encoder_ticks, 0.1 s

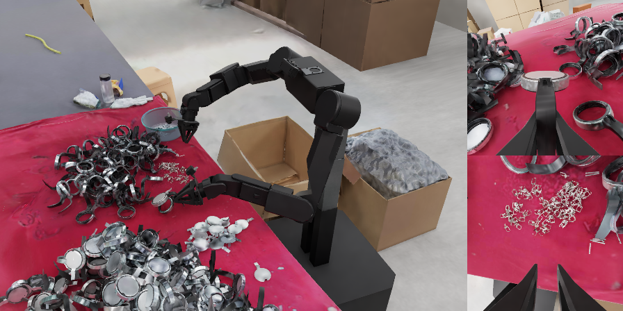R joints -36 56 46 -104 -77 -29 68, 430 -286 122, 26 26 -93, 14 -96 -23, 21. L joints 24 -13 -42 86 10 24 -29, 560 79 110, 94 -16 -29, -22 -96 -19, 16. Camera 815 1428 1233, -27 -78 -56, -94 33 0
1641,2681,2575,861,1175,1719,2821,21,2323,1899,1576,3027,2167,2321,1720,16

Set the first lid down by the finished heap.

1649,2699,2623,907,1255,1748,2791,20,2350,1906,1649,2957,2273,2268,1733,0
